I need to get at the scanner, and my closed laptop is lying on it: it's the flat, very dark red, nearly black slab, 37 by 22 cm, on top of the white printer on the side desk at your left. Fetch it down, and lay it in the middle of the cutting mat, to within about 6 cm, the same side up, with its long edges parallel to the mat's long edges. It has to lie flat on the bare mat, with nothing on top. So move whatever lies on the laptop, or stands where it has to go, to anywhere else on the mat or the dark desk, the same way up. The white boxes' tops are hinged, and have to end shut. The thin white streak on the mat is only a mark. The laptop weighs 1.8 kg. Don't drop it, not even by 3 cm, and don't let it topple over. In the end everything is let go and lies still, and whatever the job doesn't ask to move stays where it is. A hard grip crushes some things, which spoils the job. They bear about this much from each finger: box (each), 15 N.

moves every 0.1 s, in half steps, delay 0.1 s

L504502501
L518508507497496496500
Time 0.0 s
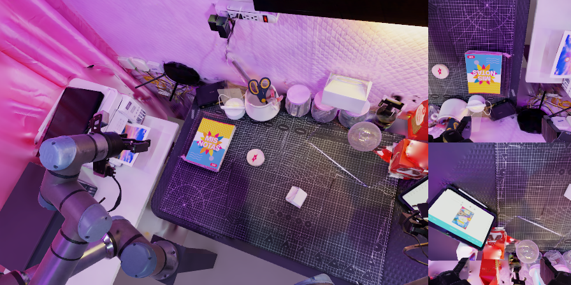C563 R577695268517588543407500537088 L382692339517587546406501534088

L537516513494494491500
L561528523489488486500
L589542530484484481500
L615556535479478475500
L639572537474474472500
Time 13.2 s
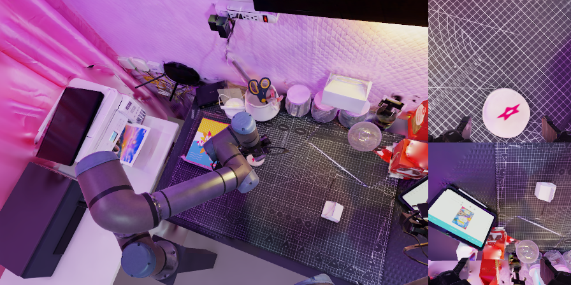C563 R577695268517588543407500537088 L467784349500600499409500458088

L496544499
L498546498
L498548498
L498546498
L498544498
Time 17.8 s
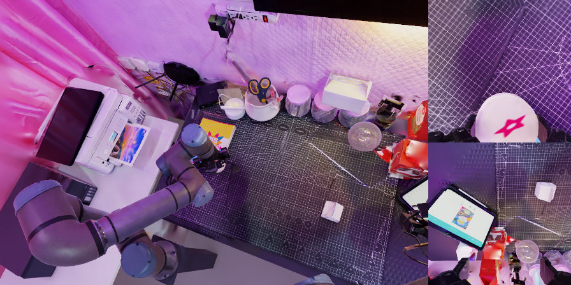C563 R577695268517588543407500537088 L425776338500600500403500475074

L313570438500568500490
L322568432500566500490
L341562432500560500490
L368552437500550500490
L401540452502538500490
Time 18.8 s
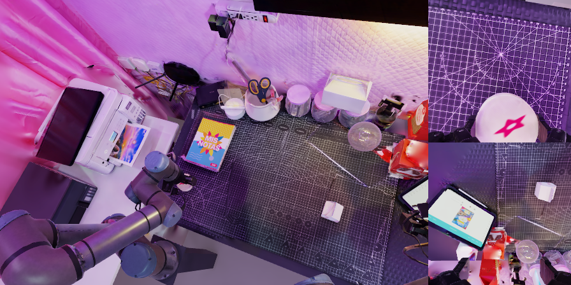C563 R577695268517588543407500537088 L388790324500600500402500522074

hold
hold
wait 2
L502512500
L502524500
L502532502
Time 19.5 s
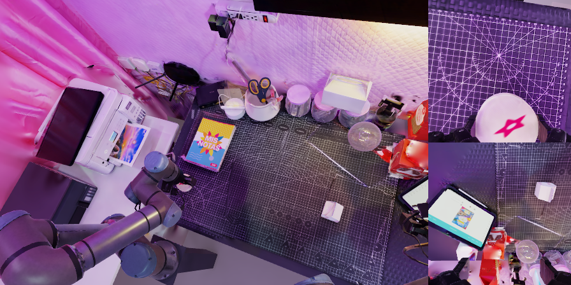C563 R577695268517588543407500537088 L388790324500600500403500523074

L500536500
L500530500
L500524500
L500516500
L500512500
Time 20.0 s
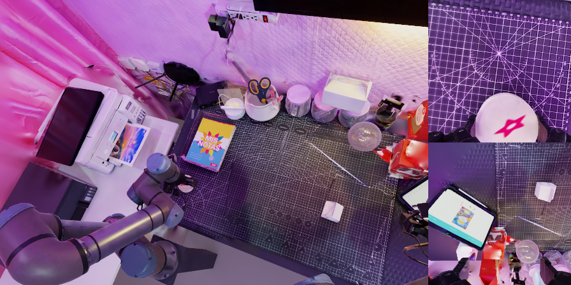C563 R577695268517588543407500537088 L388795324500600500403500523074

L500508500500500500514
L500506500500500500514
L502504502500500500514
L502502502500500500514
L500502502500500500511
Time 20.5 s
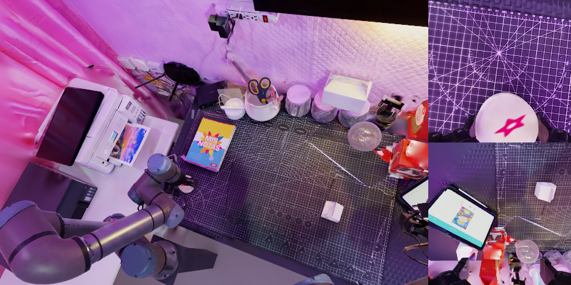C563 R577695268517588543407500537088 L388796324500600500403500523082

L500500500
hold
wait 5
L496454503
L495408505
L464382525503500507492
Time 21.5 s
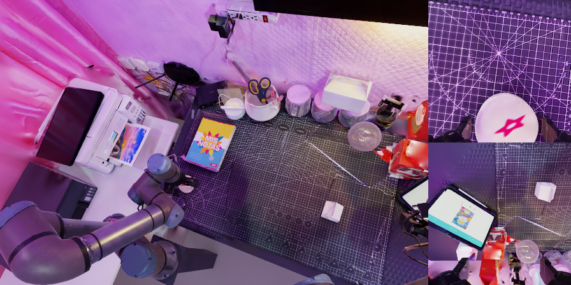C563 R577695268517588543407500537088 L387795324500600500403500523088

L435370543505500513492
L405372559506502519485
L387376568506502521485
L408408554505502517485
L403410559505502517486
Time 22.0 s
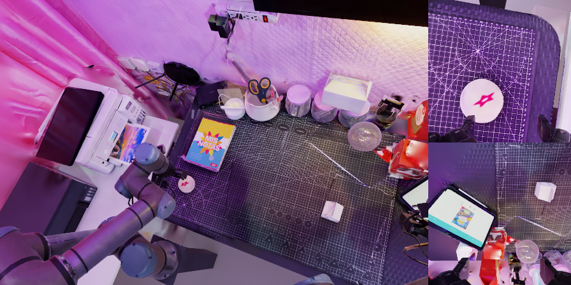C563 R577695268517588543407500537088 L378777331493600502403493523077

L398408562506502519492
L387400570506502521486
L378392576506502523492
L403414559505502517486
L401414559504502520486
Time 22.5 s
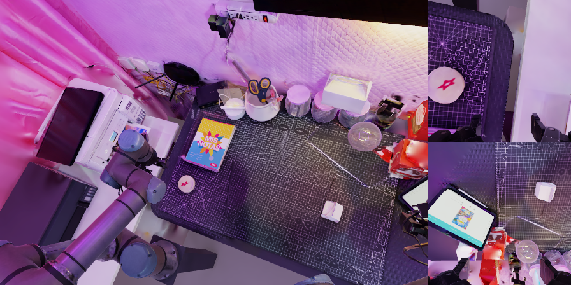C563 R577695268517588543407500537088 L362762340483598505405482524062

L398410562504502520492
L387402570504502522486
L378394576506502523492
L372388579507502525485
L402414561506502519485
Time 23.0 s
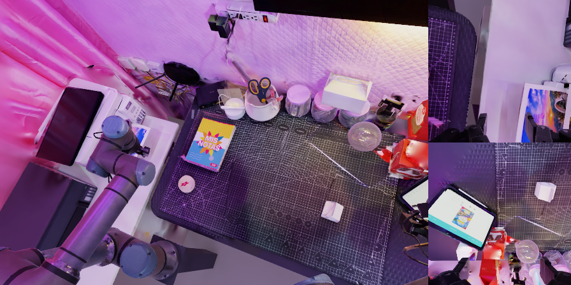C563 R577695268517588543407500537088 L346748350473596508407472524048

L400412562506502519492
L396410564504502520485
L387402570504502522492
L378394576506502523486
L372388579507502525486
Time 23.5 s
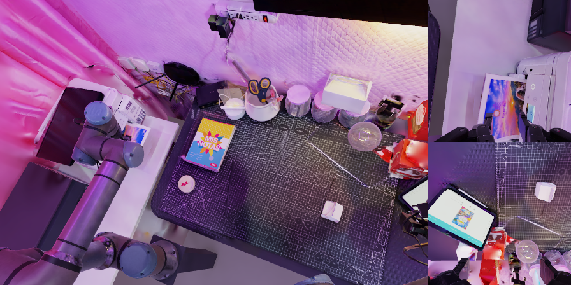C563 R577695268517588543407500537088 L330734360463592511411461524033

L402414561506502519485
L400412562504502520486
L396410564504502520491
L387402570504502522485
L378394578506502523492
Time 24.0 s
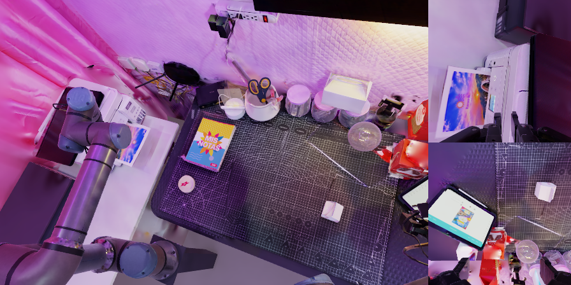C563 R577695268517588543407500537088 L314719370453587514416451524015

L373390581507502525486
L400414562506502519486
L400414564506502519492
L429438544505500513493
L451458532502500510500
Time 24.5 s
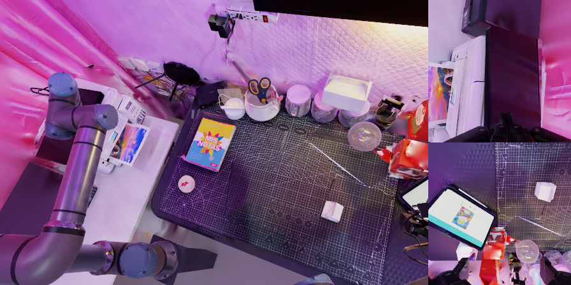C563 R577695268517588543407500537088 L297705381444581517422441523001

L471476520501500506500
L484488511
L491496508
L497498505
hold
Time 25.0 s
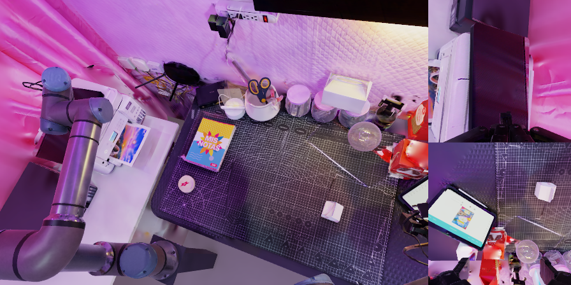C563 R577695268517588543407500537088 L292701384441579518424439523000

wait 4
L498506502500500498500
L488518510498500490500
L472538522498500480500
L452558536498500468500
L428578552500502455500
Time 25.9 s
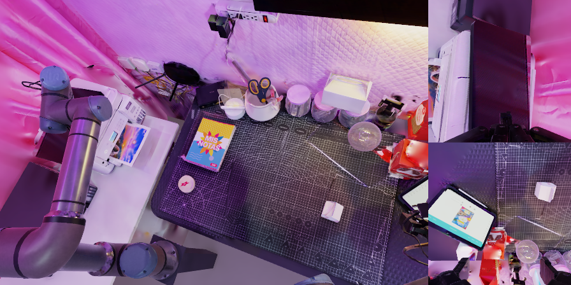C563 R577695268517588543407500537088 L291703385444581517422441523000

L404594565504504444500
L380602576510506437500
L355604582520510431500
L332600581528514432500
L310590573537516436500
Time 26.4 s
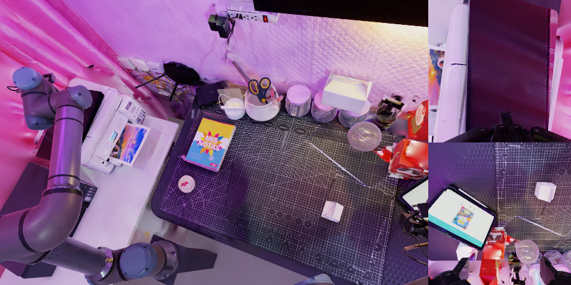C563 R577695268517588543407500537088 L276717395470593520409465524000

L295578559544518443500
L288564542550518450500
L293550523551516458500
L308536506549514468500
L336526492542512476500
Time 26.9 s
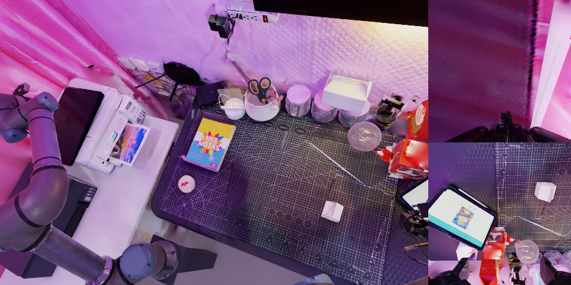C563 R577695268517588543407500537088 L247728404501591542404488527000

L375516487534510485500
L419510489523506492500
L451506491513504495500
L475502495507502497500
L487502498
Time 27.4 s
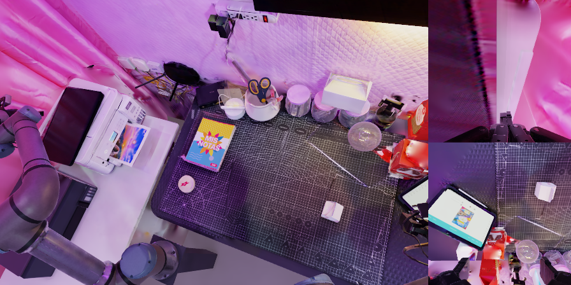C563 R577695268517588543407500537088 L230731403510582556405491530000

L494500499
hold
hold
hold
hold
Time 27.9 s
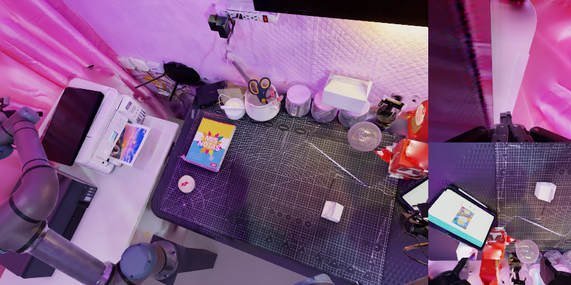C563 R577695268517588543407500537088 L228731403511581557405492530000

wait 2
L498512500
L492524501
L488536502
L486542503
L488548502
L493550503
L496542503
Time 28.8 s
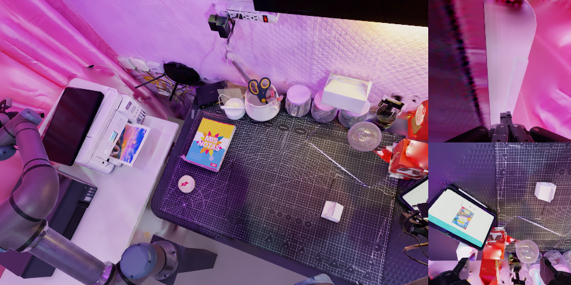C563 R577695268517588543407500537088 L227736403511581557405492530000

L498542502
L500544502
L506538501
L512530500
L524520496
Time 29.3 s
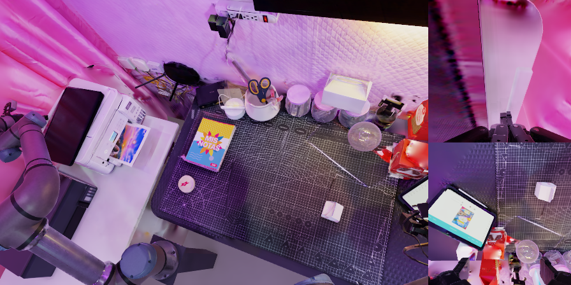C563 R577695268517588543407500537088 L226742403511581557405492530000

L531514494
L539504491
L542498488
L546496487
L548496487
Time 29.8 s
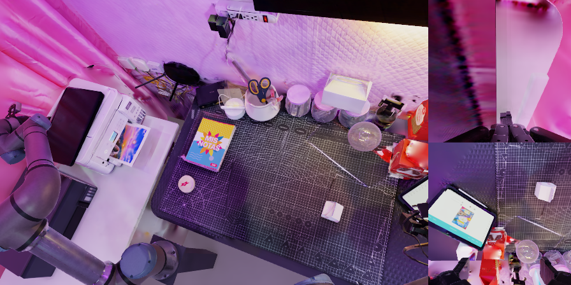C563 R577695268517588543407500537088 L230744402510582557405491530000

L558496485
L560496485
L570494481
L566494483
L558494483
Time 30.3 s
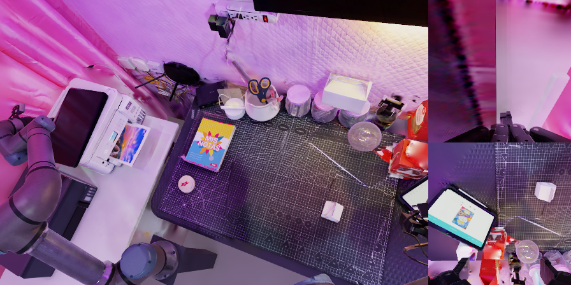C563 R577695268517588543407500537088 L236744400511582557405492530000

L554494486
L552494484
L550496486
L548496487
L548496487
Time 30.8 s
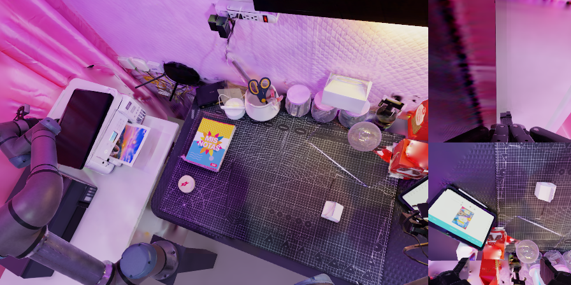C563 R577695268517588543407500537088 L243744398511582557405492530000

L554496486
L555496488
L555498488
L551498488
L541498492
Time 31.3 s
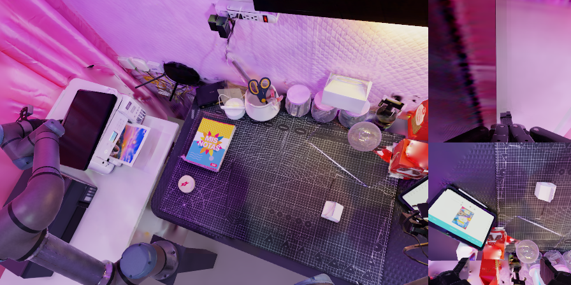C563 R577695268517588543407500537088 L248743396510582557405492530000

L535500493
L531500494
L529500494
L528500495
L526500497
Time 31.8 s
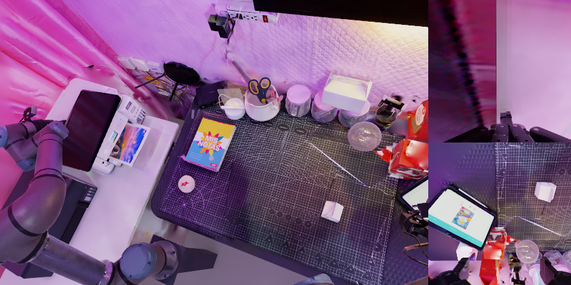C563 R577695268517588543407500537088 L253743395510582557405491530000

L524500496
L522500498
L520502498
L518500499
L518502499
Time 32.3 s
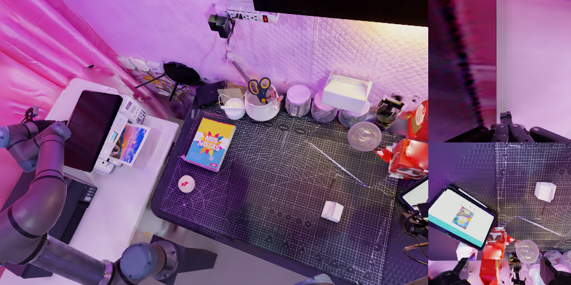C563 R577695268517588543407500537088 L255743394510582557405491530000

L516500499
L516500499
L512500498
L510498498
L506498499
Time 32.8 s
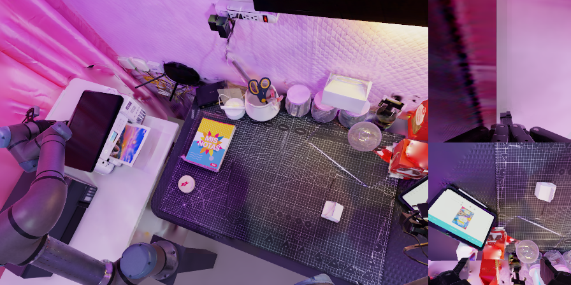C563 R577695268517588543407500537088 L256743394510582557405491530000

L504498501
L500500502
L499500504
L497500505
L495502505
L495502505
L495504505
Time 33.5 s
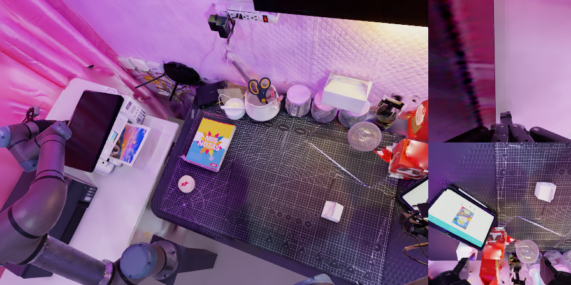C563 R577695268517588543407500537088 L256743394511582557405492530000

L496502503
L498502502
L498502502
L499504504
L500500500
hold
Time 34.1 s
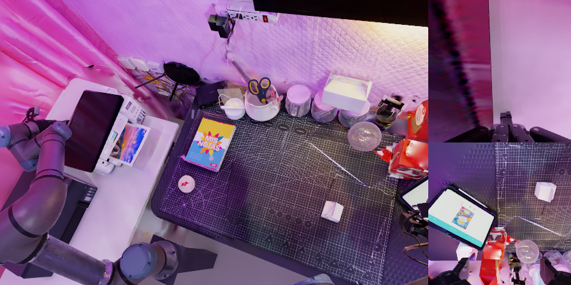C563 R577695268517588543407500537088 L256744395511582557405492530000

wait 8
L493496503
L485490505
L483460505
L483434507
L500416502
L519400494
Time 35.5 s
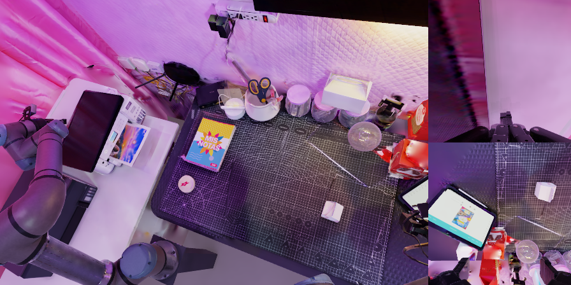C563 R577695268517588543407500537088 L254740395511582557405492530000

L552396484494496513514
L581400475489492527513
L602404467483488540525
L617410460480484546525
L622412457479482551525
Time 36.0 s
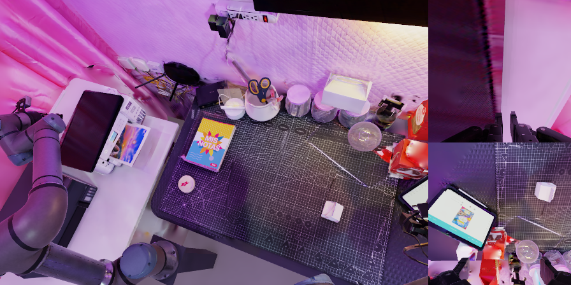C563 R577695268517588543407500537088 L262725392502584554405484528013

L624412456477482553524
L626412454478482555526
L626412454478482555525
L626412454478482555526
L626410454478482555525
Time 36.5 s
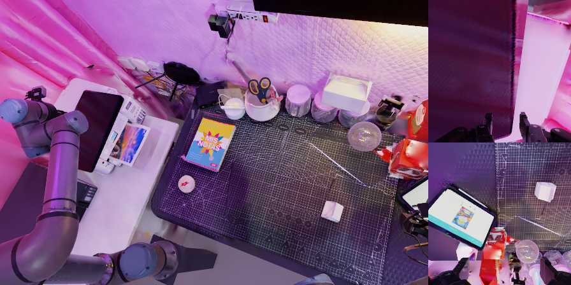C563 R577695268517588543407500537088 L281712386474587542410462523043

L626410456478482557526
L626408456478484557525
L626408456478484557527
L626404458478484557525
L596424468486488543514
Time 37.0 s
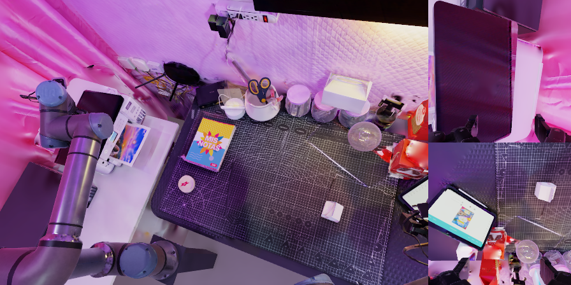C563 R577695268517588543407500537088 L300699379446580528423440521074

L565446479491492530512
L537466489495496517500
L520482496498498509500
L510490500
L504494501
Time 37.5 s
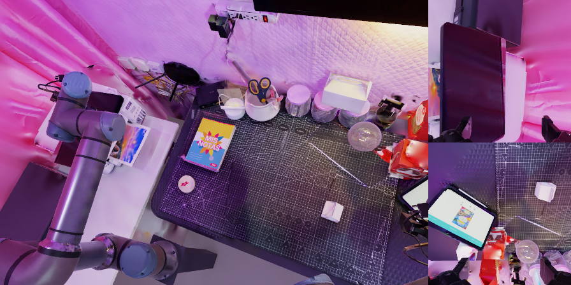C563 R577695268517588543407500537088 L310691375434572521432430521088

L502498502
hold
hold
hold
hold
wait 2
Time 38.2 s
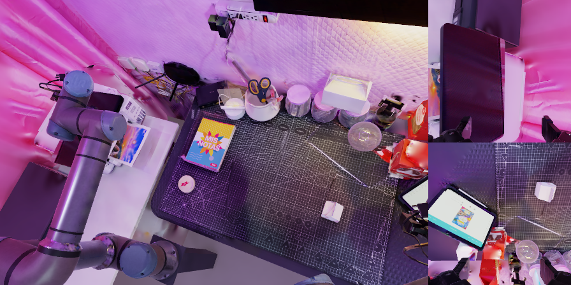C563 R577695268517588543407500537088 L310691376433571521432430521088

hold
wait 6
L500508502501500504500
L503536504500496510500
L505576507499492518500
L510620510502488530500
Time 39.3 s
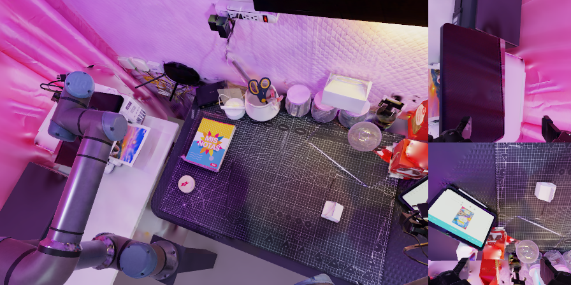C563 R577695268517588543407500537088 L310693376432570520433429521088

L514660510504486542500
L517684503508488551500
L520696496513492557500
L522694488517500560500
L523680481521508559500
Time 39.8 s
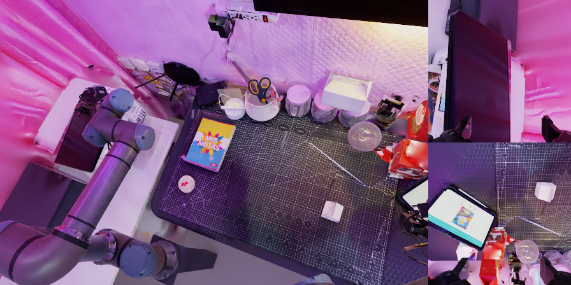C563 R577695268517588543407500537088 L312716376417553517449416515088

L522656477520514553500
L520628478519518545500
L517592483514516532500
L512560488510512521500
L509534494506508511500
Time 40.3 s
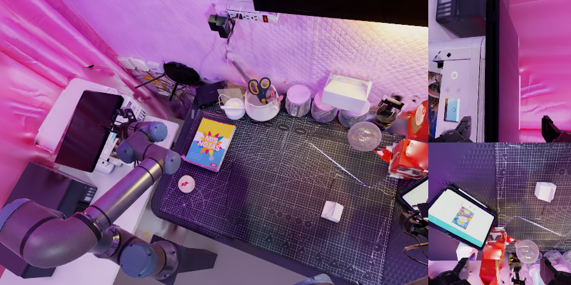C563 R577695268517588543407500537088 L315738373408528526473404509088

L506518497503504506500
L504508499
L502504502
hold
hold
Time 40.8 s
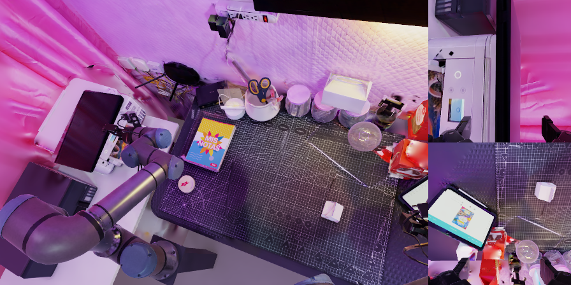C563 R577695268517588543407500537088 L316741373407525528477403508088

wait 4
L488502502
L477506506
L476506504
L469508506
L465510507500502500500
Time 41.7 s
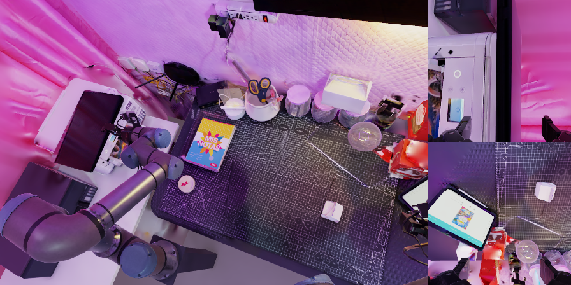C563 R577695268517588543407500537088 L314742374407525529477403507088

L471508506
L467508508500502500493
L465508509500500502493
L471508508500500502493
L467508508500500502486
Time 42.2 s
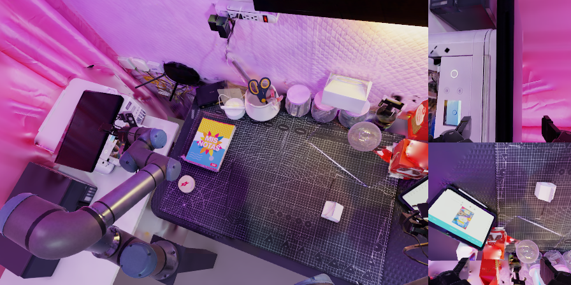C563 R577695268517588543407500537088 L310743375408525529477403507085

L465510509500500500492
L471508506500500500493
L467508506500500500487
L463508509500500500493
L471508506500500500494
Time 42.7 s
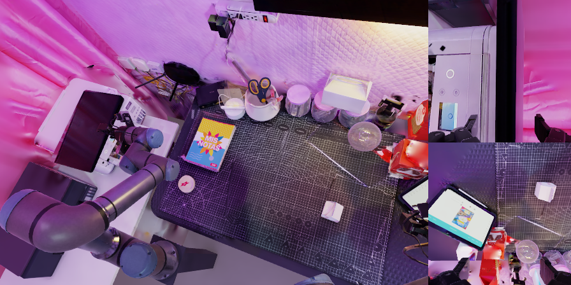C563 R577695268517588543407500537088 L305744376408524530477403507073

L467508508500500500487
L465510509498500500492
L467508508498500500488
L471508506498500500488
L476506504500500500489
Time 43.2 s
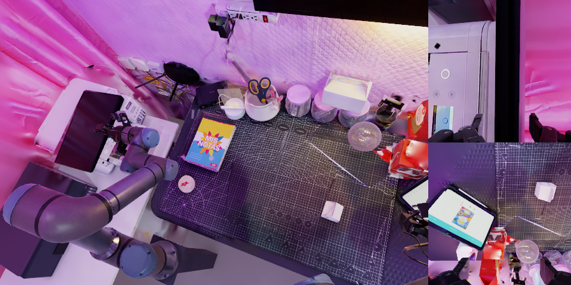C563 R577695268517588543407500537088 L300746378408524530477403507061

L482504503500498500490
L488488500500498500486
L492472500500498500487
L494456501500500500484
L494444501500500500485
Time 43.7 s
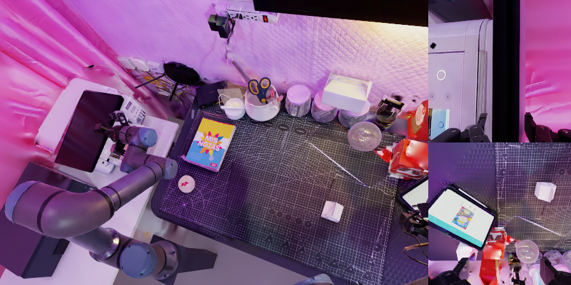C563 R577695268517588543407500537088 L298745378408524529477403508046

L492438501500500500486
L492434501500500500486
L490440502500500500464
L490448502502500500465
L492462500502500500471
